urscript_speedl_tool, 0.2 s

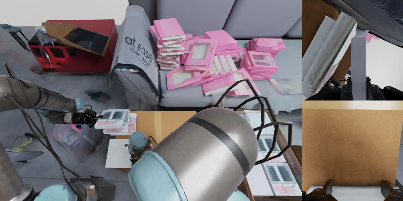R -115 869 157, -17 98 0, 0 0 -100, 87. L -319 758 342, 100 1 -2, 2 -87 50, 25. Camera 778, -1 85 53, 100 1 0

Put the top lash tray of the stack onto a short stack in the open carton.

speedl(in_tool([0.002, 0.000, -0.009, 0.00, 0.00, 0.00]), a=5) # right
rq_move(1) # right
speedl(in_tool([-0.027, 0.013, 0.016, 0.02, -0.02, -0.44]), a=5) # left
rq_move(255) # left
